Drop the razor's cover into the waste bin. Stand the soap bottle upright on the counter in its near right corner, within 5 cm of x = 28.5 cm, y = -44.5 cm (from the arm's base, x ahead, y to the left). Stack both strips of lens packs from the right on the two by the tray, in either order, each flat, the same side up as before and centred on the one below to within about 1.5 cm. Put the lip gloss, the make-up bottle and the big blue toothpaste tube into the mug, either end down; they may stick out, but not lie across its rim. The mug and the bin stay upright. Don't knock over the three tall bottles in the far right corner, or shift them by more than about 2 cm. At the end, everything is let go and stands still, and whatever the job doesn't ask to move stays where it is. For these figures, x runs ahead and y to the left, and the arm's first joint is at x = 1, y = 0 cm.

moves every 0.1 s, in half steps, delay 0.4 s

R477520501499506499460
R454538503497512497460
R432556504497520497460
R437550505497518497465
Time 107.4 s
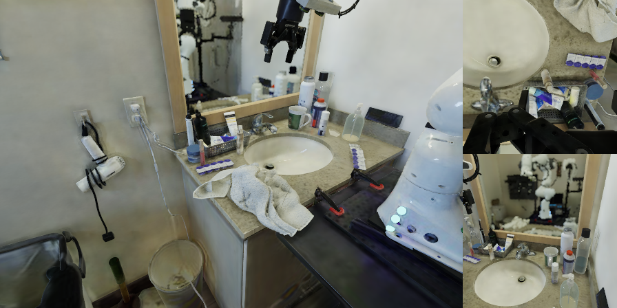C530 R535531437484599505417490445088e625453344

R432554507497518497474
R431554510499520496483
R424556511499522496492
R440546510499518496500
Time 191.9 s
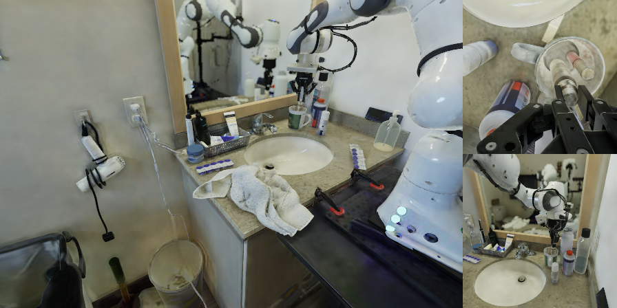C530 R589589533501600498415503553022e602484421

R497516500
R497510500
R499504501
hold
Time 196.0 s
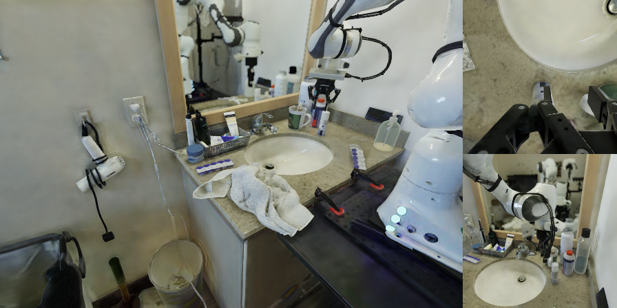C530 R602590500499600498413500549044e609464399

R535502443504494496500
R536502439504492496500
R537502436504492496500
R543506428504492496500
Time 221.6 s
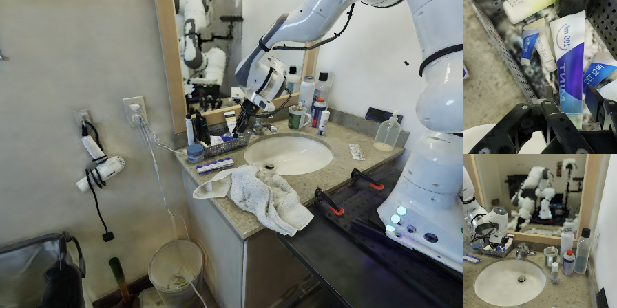C530 R502612479454589502499497600039e584479409

R477530513
R477524513
R479520513
R478516511
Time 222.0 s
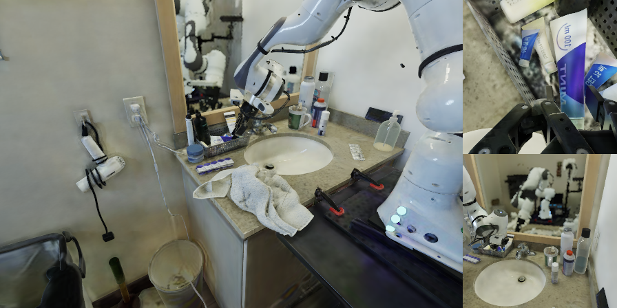C530 R501614479454589502499497600039e583481410

R480516510
R480516510
R484516509
R488512508
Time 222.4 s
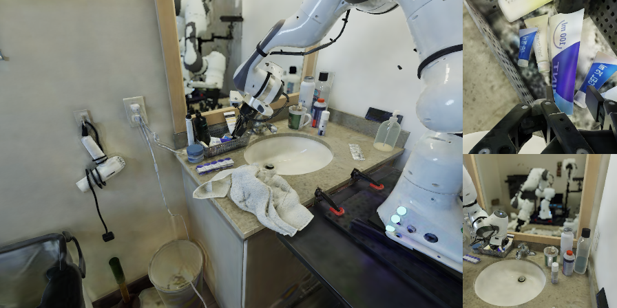C530 R501616480454589502499497600039e582482411

R494506505
hold
hold
R501494499
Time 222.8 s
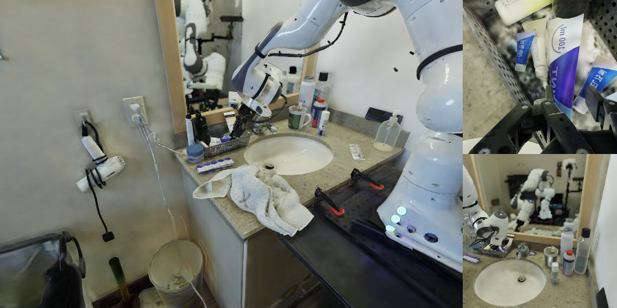C530 R499617480453588502498497600039e582484412

R503496497
R504496496
R504496496
R504496496
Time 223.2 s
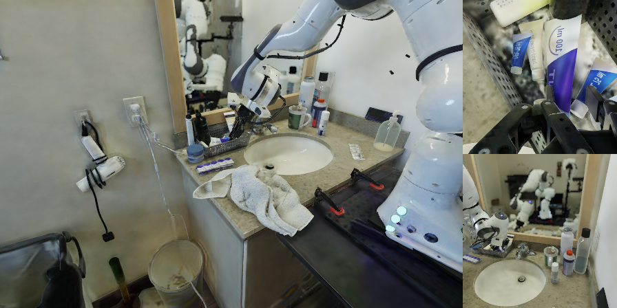C530 R498618481453588502499496600039e581485413

R504496496
R504496496
R504496496
R504496496
R504496496
R504498496
R504498496
R503498497
R503500497
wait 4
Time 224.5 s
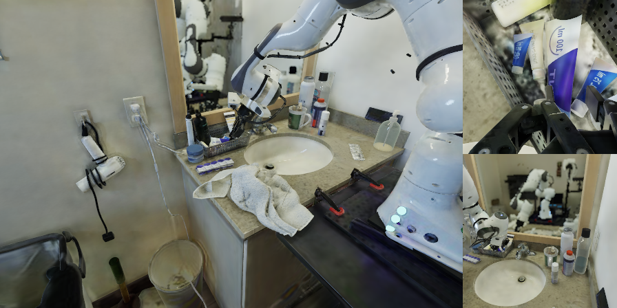C530 R498618481453588502498496600039e581485413

hold
R496500498497502487500
R490500495493504477500
R485500492492506470500
R476498491491508465500
R475500493490510461500
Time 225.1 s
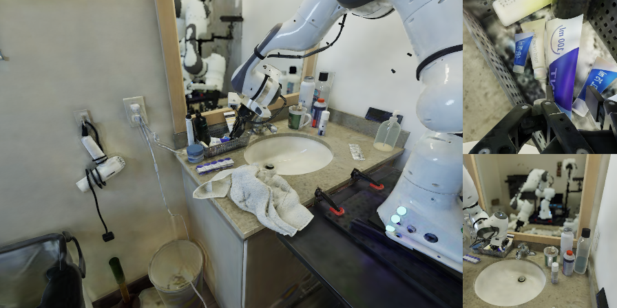C530 R499618481453588502498497600039e581484412

R482504497491508468500
R488512505493506477500
R494524511498504486500
R500536516499502490500
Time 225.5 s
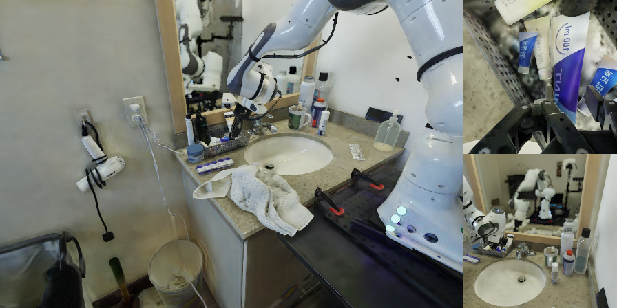C530 R498617479465593500500501600039e575484407

R499542514501502492500
R495536512501502492500
R492528512502500493500
R491522514500500494500
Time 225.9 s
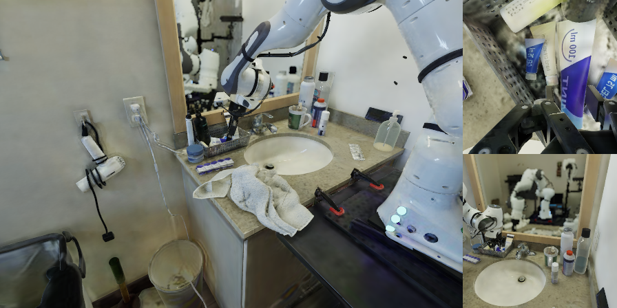C530 R496616477473596497503504600039e570484403

R491520511500500494500
R491520511500500494500
R492518509500500494500
R492518509
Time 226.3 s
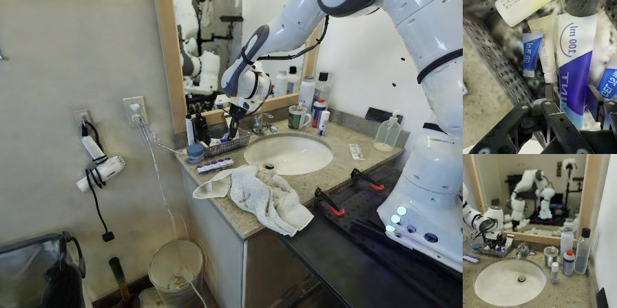C530 R497618478474596497503504600039e570486404

R495512507
R496506504
hold
hold
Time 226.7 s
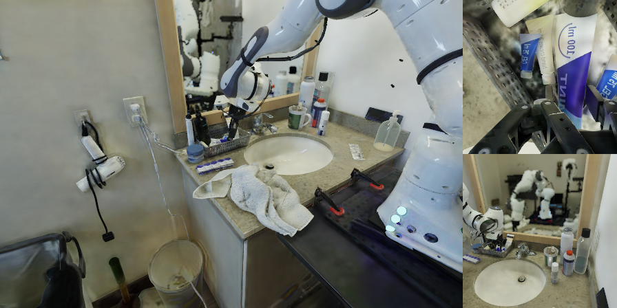C530 R496620478475597497503504600039e569487405

R504498499
R504498499
R504498499
R504498499
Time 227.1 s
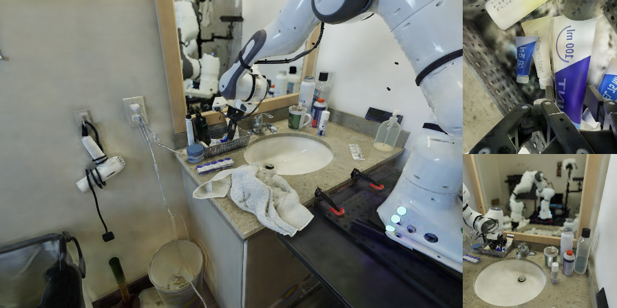C530 R495621479476597497503504600039e568489405

R504498499
R503498497
R503498497
R503498497
R503498497
R503498497
R503498497
R503498497
R503498497
R503498497
R503498497500500500461
R503498497500500500461
R501498499500500500463
R500498497500500500468
R497498497500500500468
R497498497500500500468
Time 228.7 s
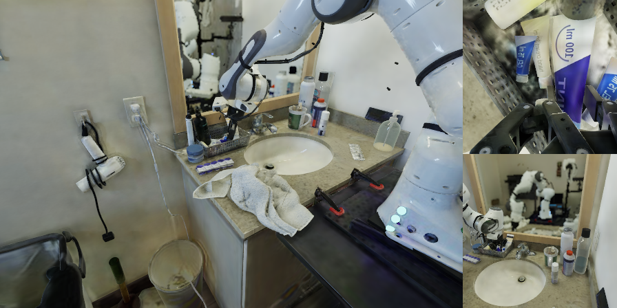C530 R496621479476597497503504600035e568489405

R497498497
R496498498
R496498498
hold
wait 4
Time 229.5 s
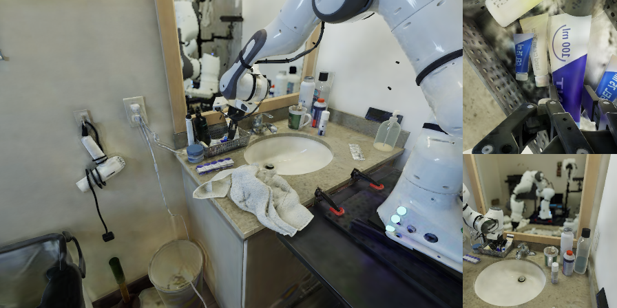C530 R496621479476597497504504600031e568488405

R505494506
R511490509
R515476511
R518464508
R517450504
R516440500
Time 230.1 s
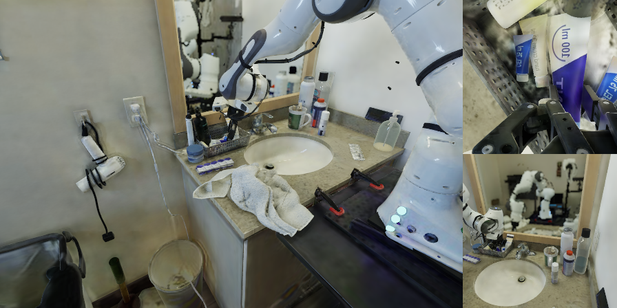C530 R496621479476597497504504600031e568488405

R516420494
R515404490
R529396488503496495490
R542392487508492491490
